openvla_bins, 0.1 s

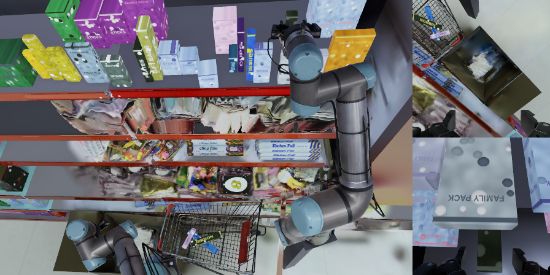R 271 -357 959, 11 -60 79, -99 -2 13, 64. L -508 444 1430, -8 32 94, -74 62 -27, 87. Camera 1556, -10 -50 -86

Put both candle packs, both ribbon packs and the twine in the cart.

128 125 131 127 128 128 187 128 128 128 128 128 128 255
